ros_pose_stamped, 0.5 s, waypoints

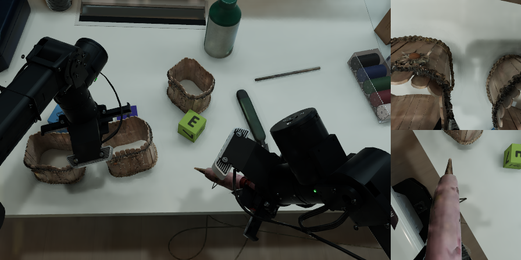R 199 -128 259, 24 42 -87, 87 -49 0, 21. L 344 137 125, -12 -16 -98, -22 97 -13, 4. Camera 2 2 851, 45 -8 -89, -2 -100 8
right_pose: {position: {x: 0.1989, y: -0.1278, z: 0.2591}, orientation: {x: -0.836, y: -0.487, z: -0.216, w: 0.128}}
right_gripper: {position: 0.0208}
left_pose: {position: {x: 0.3441, y: 0.1372, z: 0.1248}, orientation: {x: 0.107, y: -0.989, z: 0.074, w: 0.067}}
left_gripper: {position: 0.0035}

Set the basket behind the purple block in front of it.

right_pose: {position: {x: 0.1991, y: -0.1268, z: 0.2587}, orientation: {x: -0.836, y: -0.488, z: -0.214, w: 0.132}}
right_gripper: {position: 0.0000}
left_pose: {position: {x: 0.3623, y: 0.1476, z: 0.0875}, orientation: {x: -0.024, y: -1.000, z: 0.000, w: 0.018}}
left_gripper: {position: 0.0000}
